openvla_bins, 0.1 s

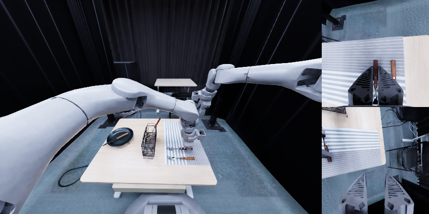R 313 42 747, 3 63 78, 15 -77 62, 73. L 201 309 667, 18 74 64, -1 66 -75, 14. Base. Camera 626, 0 -87 -50

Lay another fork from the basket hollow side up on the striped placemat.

128 128 128 128 128 128 158 129 127 127 128 128 128 67 128 128 128
